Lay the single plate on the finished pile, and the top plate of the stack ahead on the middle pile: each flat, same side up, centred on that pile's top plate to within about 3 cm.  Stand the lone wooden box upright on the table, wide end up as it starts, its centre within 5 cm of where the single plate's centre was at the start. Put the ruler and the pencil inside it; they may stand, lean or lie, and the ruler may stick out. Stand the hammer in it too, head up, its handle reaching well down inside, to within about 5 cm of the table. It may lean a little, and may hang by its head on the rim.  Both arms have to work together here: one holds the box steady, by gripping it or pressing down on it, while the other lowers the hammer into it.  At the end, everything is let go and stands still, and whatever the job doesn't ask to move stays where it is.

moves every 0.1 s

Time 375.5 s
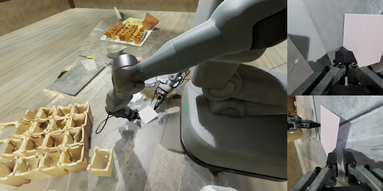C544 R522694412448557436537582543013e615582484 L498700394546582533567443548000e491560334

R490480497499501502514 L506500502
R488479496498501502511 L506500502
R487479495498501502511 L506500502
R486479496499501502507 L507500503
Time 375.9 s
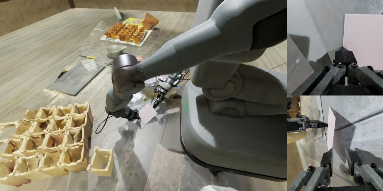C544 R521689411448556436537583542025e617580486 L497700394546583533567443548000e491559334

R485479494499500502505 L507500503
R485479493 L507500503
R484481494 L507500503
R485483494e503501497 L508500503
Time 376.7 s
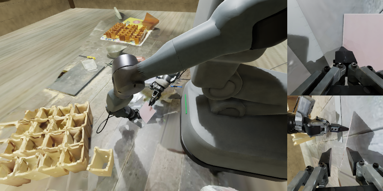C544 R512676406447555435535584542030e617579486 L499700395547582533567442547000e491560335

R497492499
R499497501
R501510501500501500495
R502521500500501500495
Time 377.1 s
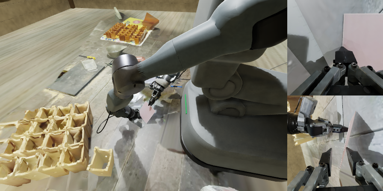C544 R512677405446554435535584541027e617580486 L499700395547582533567442547000e491560335

R505526502501500499482
R507525506501500499484
R505517506500501500479
R504510503500501500487
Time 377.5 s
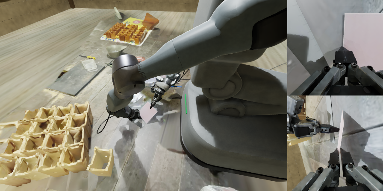C544 R514685407447555436536584541004e616582484 L499700395547582533567442547000e491560335

R501504501500500500495
hold
R508483506
R516465512
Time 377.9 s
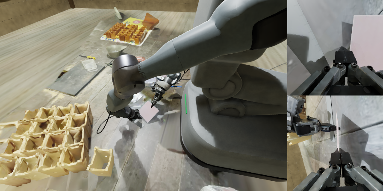C544 R516683408447555435536584541002e617581485 L499700395547582533567442547000e491560335

R511473509
R502489500
R499498499
hold
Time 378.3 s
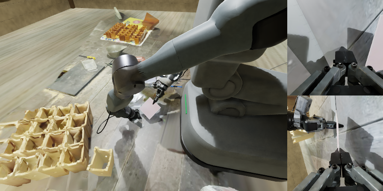C544 R519677410447555435536584542002e620575490 L499700395547582533567442547000e491559334

hold
R502497510502492501499 L500493500
R505495520504484501498 L500486500
R503496529506482501498 L495481488500496503514
R504496526505482500499 L493480477500493507508
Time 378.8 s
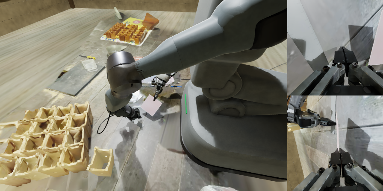C544 R521675417461558428525582552002e613570497 L498695392542584535567445550005e488554328

R506497525505482500499 L496481471500493508510
R505497527505482501499e468482525 L501480478501494507505
R506497527505482500498e465481525 L500483479501493507510
R506497528506481500498 L498487477501493508508e507485456
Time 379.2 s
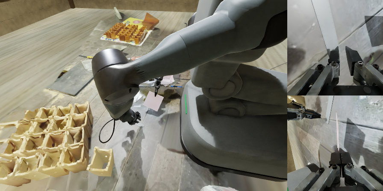C544 R524673427481563424509578562002e602564506 L496690380528588539568453557015e487544310

R505496526505481500498 L499490477501493508510e510490458
R504496527505482500498 L499491480501492508507
R504497528505482500498e466482515 L499492481501492508510
R505497528505482500499e461477516 L498493480500493508507
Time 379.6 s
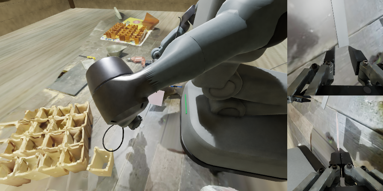C544 R527671436502567426491574567002e590558511 L495687371512590542566461565026e491541295

R505497529505481500498 L498495477500493508510
R506497529505481500498 L497495478500493508507
R505498529505482500498 L498496476500492508509
R506498530505482500498 L499496478500492508506e519500472
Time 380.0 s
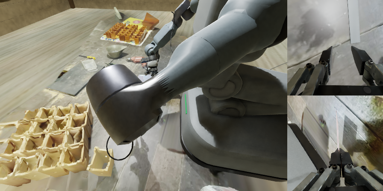C544 R531669448521572434471569566002e577552515 L492685362495590542563470572036e497539285

R506498528504482500498 L501497477500493507509e520502473
R505498527503482499499 L500496479500492508507
R505498527503482499499 L497496479500492508510
R504499528503482499498e473491498 L500497479500493507507
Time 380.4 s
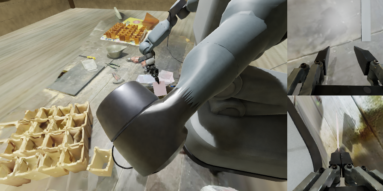C544 R534668458539574445455567558002e568550514 L491684353479589541558477578047e504539276

R506499528503482499499e472490497 L499498476500492508510
R506500529503481499499 L500498476500492508507
R507500529502482498499 L501499475499492508509
R507500528502482498499 L500498476499492508507e518505485
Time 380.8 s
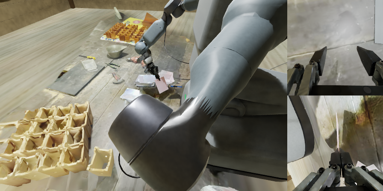C544 R538668469554574460441567546002e558547512 L489683344463585538551484585057e509540271

R507501529502482498499 L500498476500493507509e519506485
R507501528502481498499e475492493 L498498476500492508507
R508501528502481497499e474491492 L496498476500492508510
R508501530502481497499 L498498476500492508507
